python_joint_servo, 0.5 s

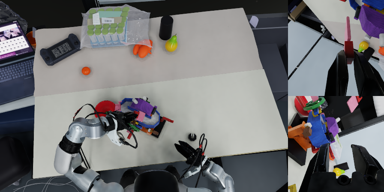R joints 25 -39 -13 -24 -24 -52 13, 192 -102 149, 64 77 7, 22 -26 94, 29. L joints -70 71 -23 -4 20 -65 -46, 286 71 249, 41 -70 -58, 42 71 -56, 9. Camera 64 33 1021, 36 0 -93, -1 -100 -1
right.servo_j([0.441, -0.677, -0.226, -0.418, -0.414, -0.910, 0.232])
right.gripper.move(0.029)
left.servo_j([-1.216, 1.246, -0.399, -0.066, 0.344, -1.135, -0.802])
left.gripper.move(0.009)

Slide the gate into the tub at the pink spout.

right.servo_j([0.844, -0.773, -0.131, -0.536, 0.221, -0.487, 0.436])
right.gripper.move(0.037)
left.servo_j([-1.573, 1.028, -0.861, 0.309, 0.545, -1.193, -1.281])
left.gripper.move(0.000)
